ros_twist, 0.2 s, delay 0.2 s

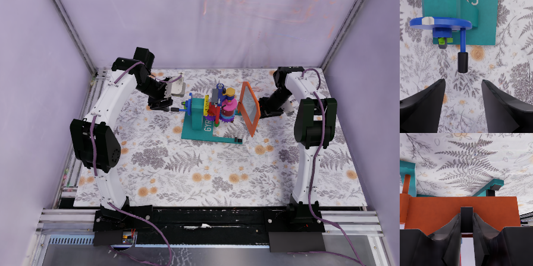R 405 -193 84, -11 38 -92, -96 -27 0, 14. L 389 147 206, 12 -61 -78, -97 8 -21, 45. Camera -194 15 965, 51 2 -86, 1 -100 -1

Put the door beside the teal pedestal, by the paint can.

right_twist: {linear: {x: 0.000, y: -0.004, z: -0.005}, angular: {x: 0.00, y: 0.00, z: 0.00}}
right_gripper: {position: 0.000}
left_twist: {linear: {x: 0.000, y: 0.000, z: 0.000}, angular: {x: 0.00, y: 0.00, z: 0.00}}
left_gripper: {position: 0.044}
